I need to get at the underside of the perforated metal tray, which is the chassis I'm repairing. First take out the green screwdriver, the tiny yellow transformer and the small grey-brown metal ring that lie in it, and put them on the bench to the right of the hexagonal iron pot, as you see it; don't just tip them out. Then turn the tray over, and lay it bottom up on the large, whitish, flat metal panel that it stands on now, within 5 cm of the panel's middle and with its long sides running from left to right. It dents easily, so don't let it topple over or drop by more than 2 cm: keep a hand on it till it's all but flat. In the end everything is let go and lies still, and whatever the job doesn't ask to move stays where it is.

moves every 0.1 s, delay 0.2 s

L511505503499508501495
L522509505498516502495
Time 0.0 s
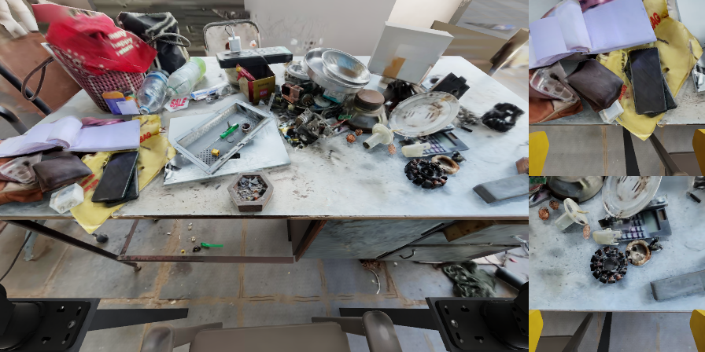C555 R615535317499586550600500502093 L377537316501589545600498501094

L531514508497523504492
L535515510497527504495
L534516511498527504493
L534516511498528504495
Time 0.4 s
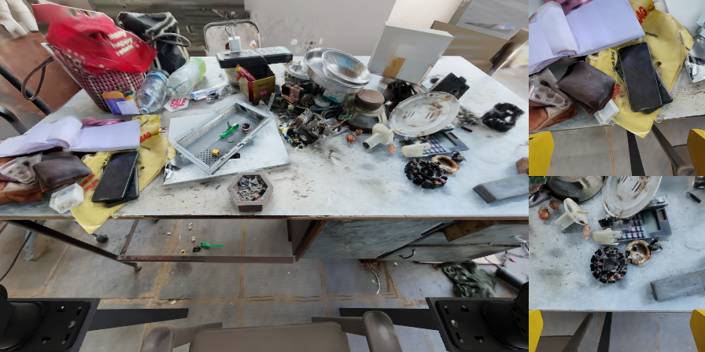C555 R615535317499586550600500502093 L383539317506590543599500487085

L535515511498528504492
L537515511498529503494
L537515511498529503492
L537516510498529502495
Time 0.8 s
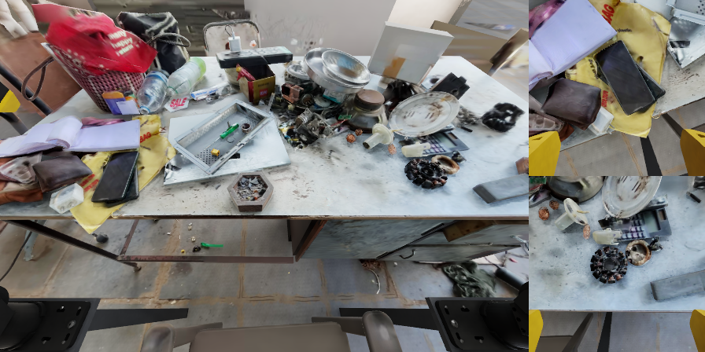C555 R615535317499586550600500502093 L393544320512592537592504461076

L538516509497529502493
L538515509497529502495
L538514509498529502492
L538510509499529501495
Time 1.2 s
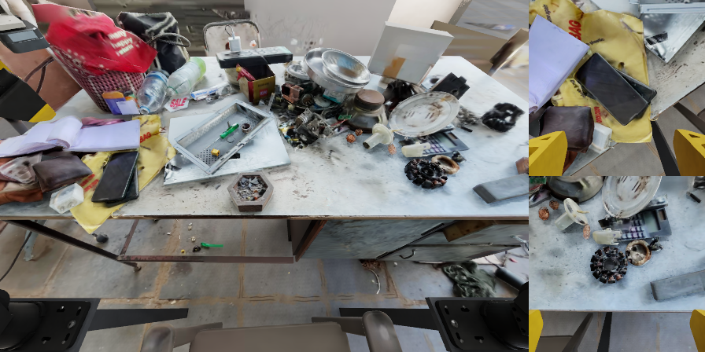C555 R615535317499586550600500502093 L403550323517594529578506437067

L539506510500530501493
L540505511500530501495
L540507510499530501492
L539508507498530501494
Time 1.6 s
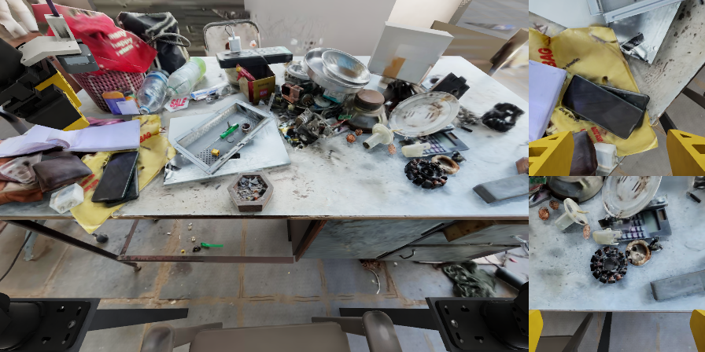C555 R615535317499586550600500502093 L414555326519596520557505418057

L538509505497530501492
L537509503496530501495
L536510502495530502493
L535512499494530502495
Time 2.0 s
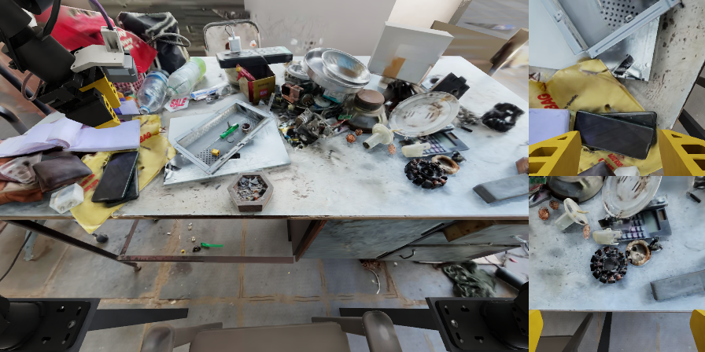C555 R615535317499586550600500502093 L426559332521597514532507405047

L533514497493530503493
L530515496492530503495
L528517499492525503495
L527521500492521503500
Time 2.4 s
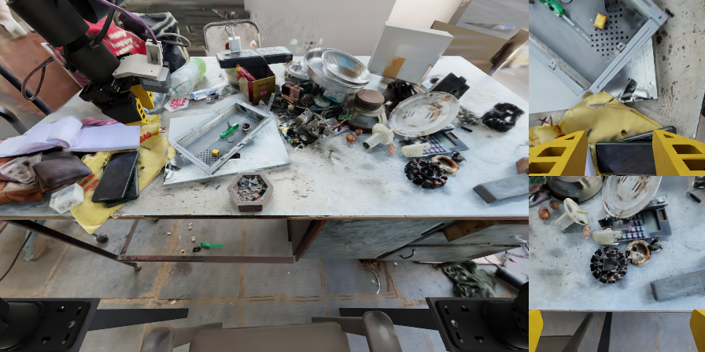C555 R615535317499586550600500502093 L437564337521598508504507400039

L523523500492514502500
L519522500493509501500
L515519499493505501500
L510511497494504500500
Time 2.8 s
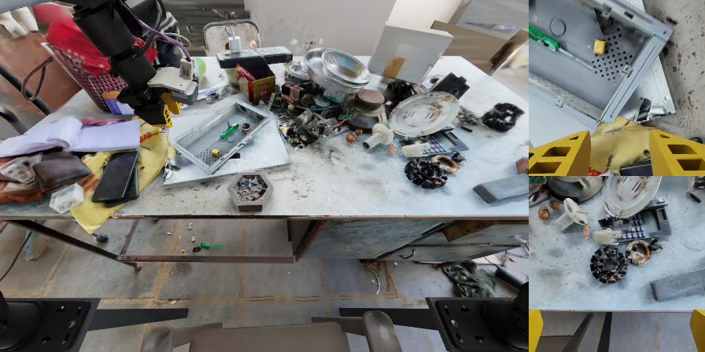C555 R615535317499586550600500502093 L446571341519598502486505401035

L510510497495503499500
L509510496495503499500
L509510497495503499500
L510510499496503499500
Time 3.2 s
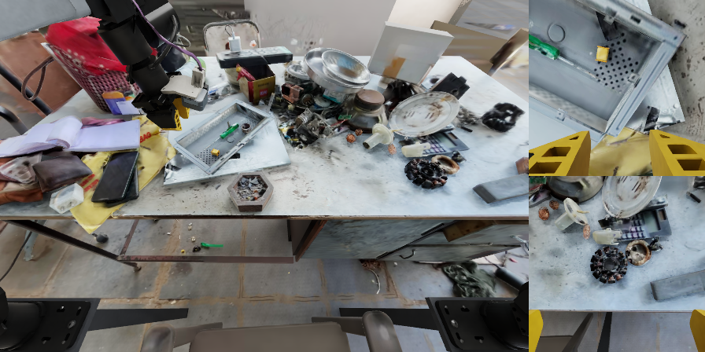C555 R615535317499586550600500502093 L448575344518598501485503401035

L511509499496503499500
L511508498496503499500
L511508498496503499500
L509509497496502499500
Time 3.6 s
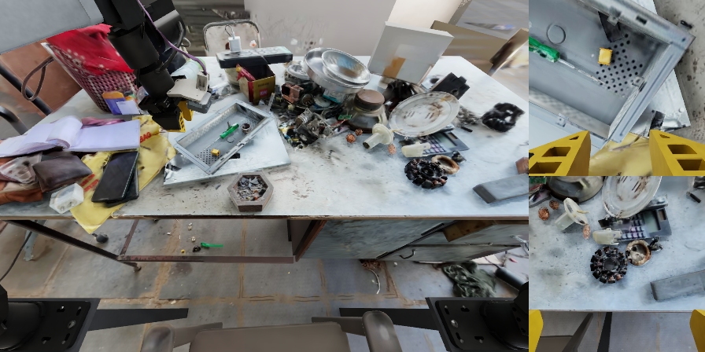C555 R615535317499586550600500502093 L449577346517598500485503401035

L507507495496502499500
L506505494496502499500
L506504494496502499500
L506504494496502499500
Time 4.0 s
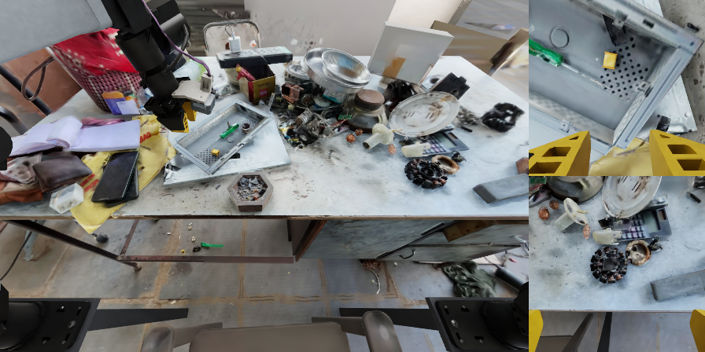C555 R615535317499586550600500502093 L450579347517598500484503401035

L506504494496502499500
L506504494496502499500
L506503494496502499500
L505503493496502499500
L504502492496502499500
L503502492496502499500
L503502492496502499500
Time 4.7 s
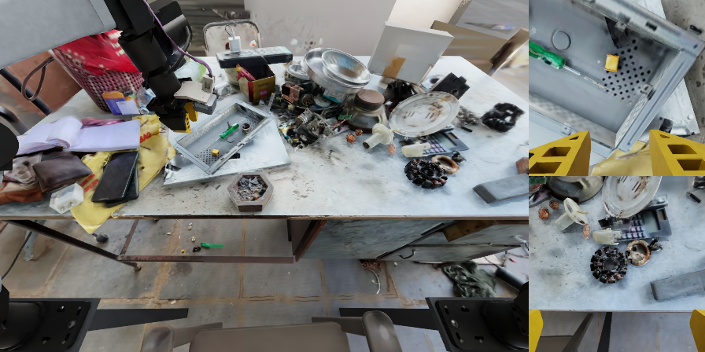C555 R615535317499586550600500502093 L451579347518598500484503401035

L503502492496502499500
L503502492496502500500
L503502492496502500500
L502502493497502500500
L501502492497501500500
L500502493496501500500
L500502493496501500500
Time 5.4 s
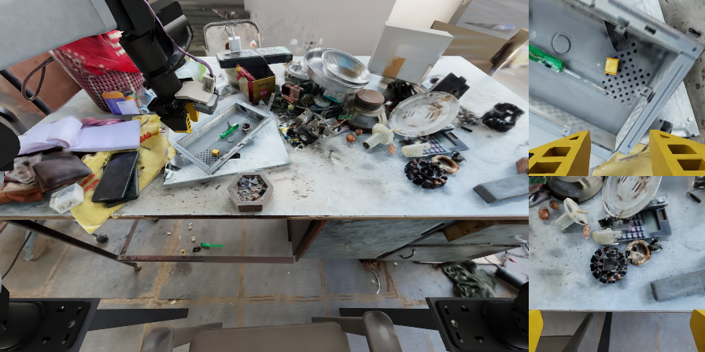C555 R615535317499586550600500502093 L452579347519598499483503401035

L500502493497501500500
L500502493497501500500
L500502493497501500500
L500502493497501500500
L500502493497501500500
L500502493497501501500
L500502493497501501500
L499502494497501501500
L499502494497501501500
L498502494497501501500
L498502494497500501500
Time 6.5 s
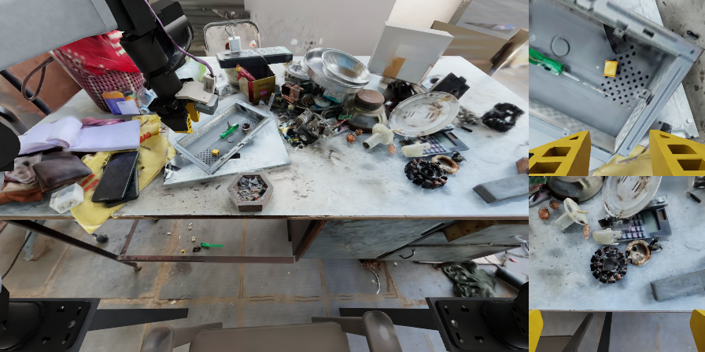C555 R615535317499586550600500502093 L452579347519598499483502402035

L504516496
L509529498498500501500
L511531500
L515534506502500499500
L517535511504499498500
L515534510503498498500
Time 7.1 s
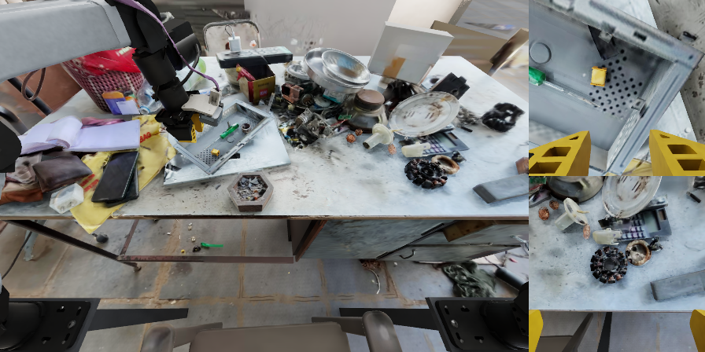C555 R615535317499586550600500502093 L454586345517598495481499402035

L514532511503497499500
L513528510503497499500
L511526509502497499500
L508524507502497500500
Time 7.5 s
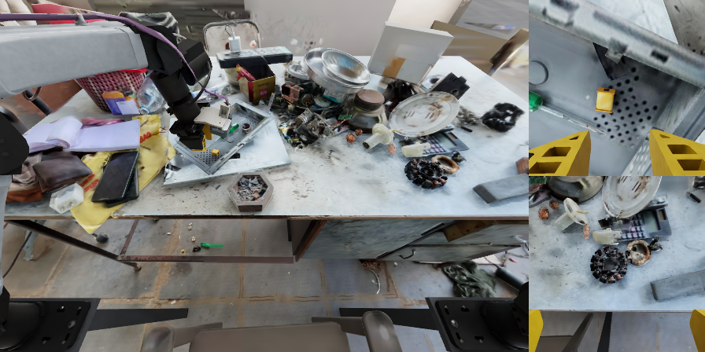C555 R615535317499586550600500502093 L458595346519598497480501402035

L505519506501497500500
L503518504501497500500
L502517503
L502517502
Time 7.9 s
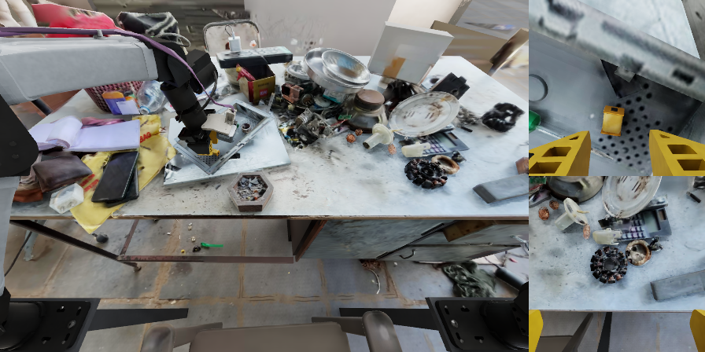C555 R615535317499586550600500502093 L460600347520598499480503402035

L502515502
L503516502
L502517501
L501514502
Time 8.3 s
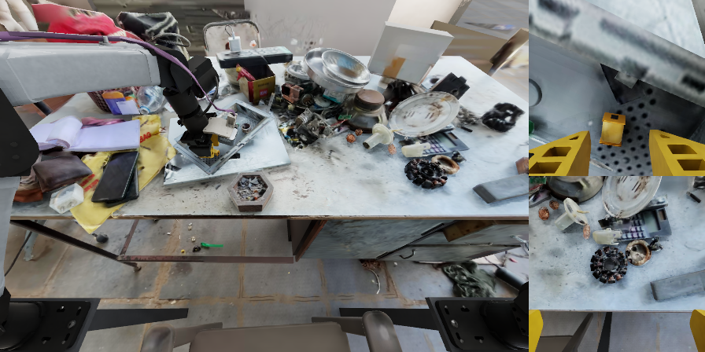C555 R615535317499586550600500502093 L460603348520598499480504402035

L500512501499498502500
L500510501499498502500
L500508501
L500506502
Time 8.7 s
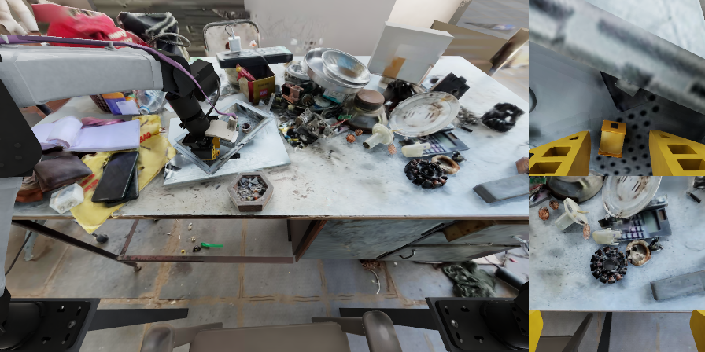C555 R615535317499586550600500502093 L461605348520598499480503402035

L500505502
L500505502
L500505502
L500505502
L500505502
L500504502
L500502501
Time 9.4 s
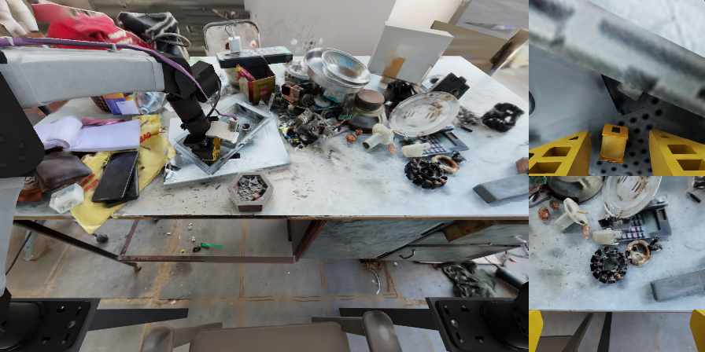C555 R615535317499586550600500502093 L461606348520598499481503402035

hold
hold
hold
hold
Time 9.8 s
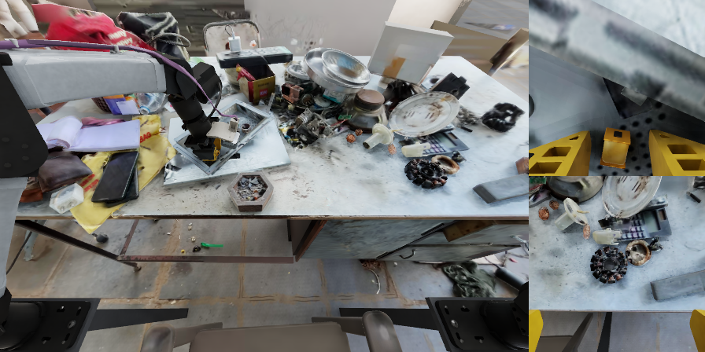C555 R615535317499586550600500502093 L461607348520598499482503402035

L499501501
hold
L499501501
L498501500
L498501500
L498501500500499500465
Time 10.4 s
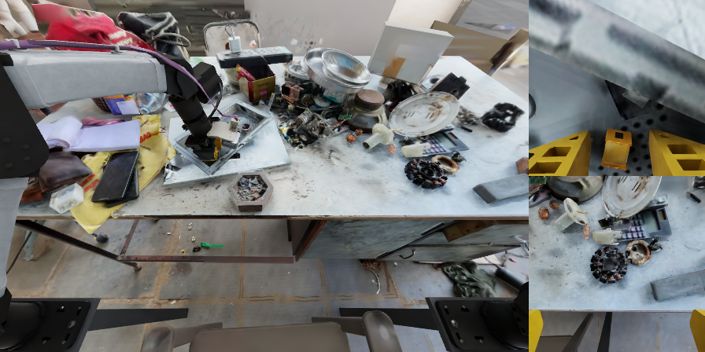C555 R615535317499586550600500502093 L461607348520598499482503402035

L498501500500499500465
L498501500500500500485
L498501500500500500486
L498501500500500500486
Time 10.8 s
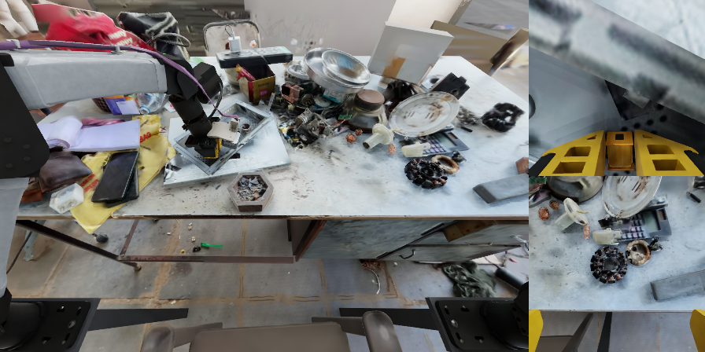C555 R615535317499586550600500502093 L461607348520598499482503402015

hold
L498501500
L498501500
hold
L498501500
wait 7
L499501499
L496477498
L494454498
L503436492500499500490
L514422486501498498490
L523441476500497498490
L530461466498496498490
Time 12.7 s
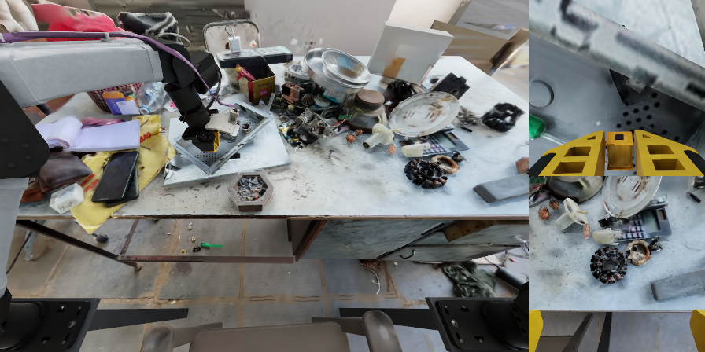C555 R615535317499586550600500502093 L462598349520598500483504402015

L535475461498495498490
L526475473500495497490
L526475478501493495490
L529473482503492494490
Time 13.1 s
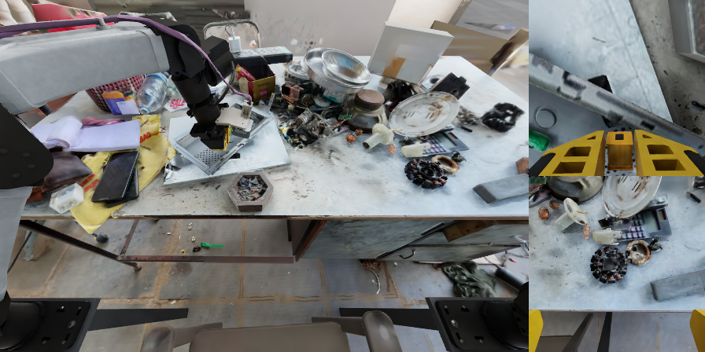C555 R615535317499586550600500502093 L472592340520598498483501401015

L536473480504492493490
L531472484505494492490
L535473483505495492490
L536473484505494492490
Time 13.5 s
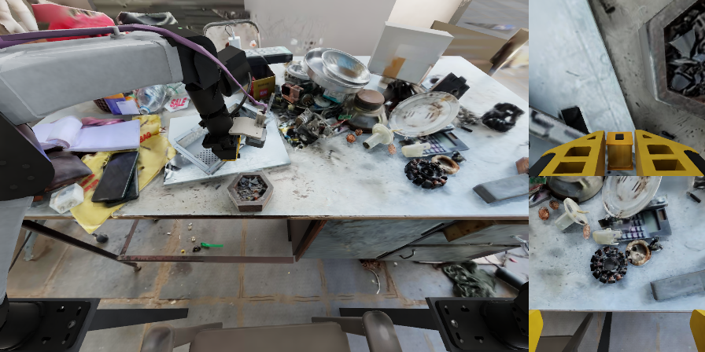C555 R615535317499586550600500502093 L479593332520598496489498401015

L541472484505493491490
L535472489506494491490
L539473489506494491490
L540476489505493491490
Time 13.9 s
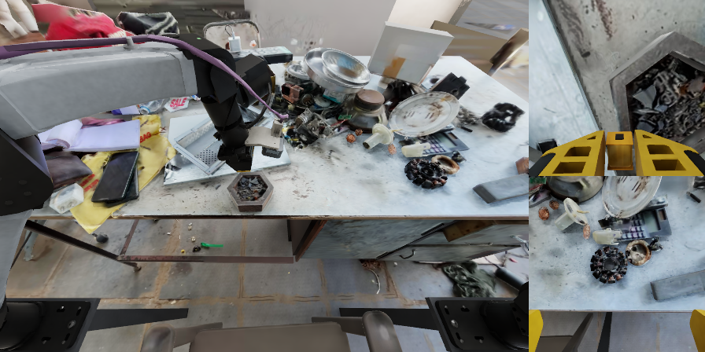C555 R615535317499586550600500502093 L488593325522598496492498400015

L545478488505492491490
L537485490504494492490
L536497489503494494490
L537502489502493494490
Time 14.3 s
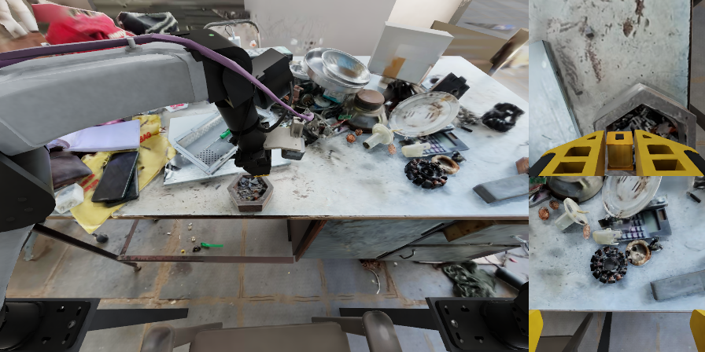C555 R615535317499586550600500502093 L499589319528596500495502400015

L543504489503492493490
L536499492504494493490
L531505496504495493490
L526510503504496493490
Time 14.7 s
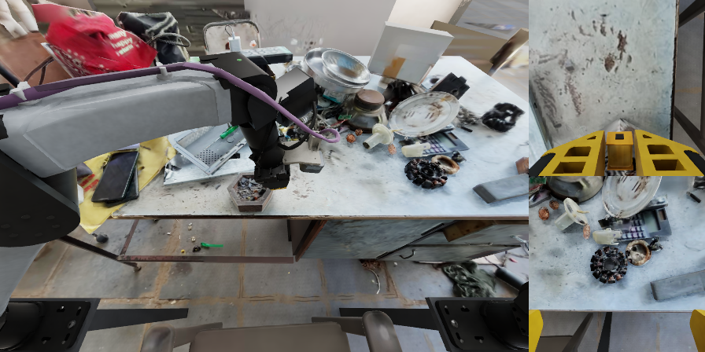C555 R615535317499586550600500502093 L508594313528596500499501400016

L525518506504496494490
L518518506503497496490
L515519505502498497490
L514514503502499497490
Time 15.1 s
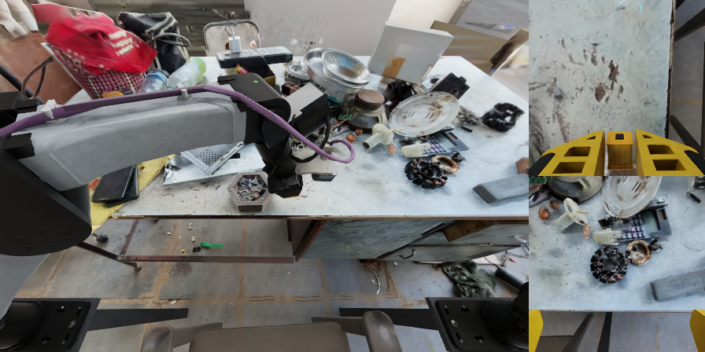C555 R615535317499586550600500502093 L514598312531595503502502400016

L515511503503499496490
L514511502503499497490
L512511502502499497490
L512507503502499497490
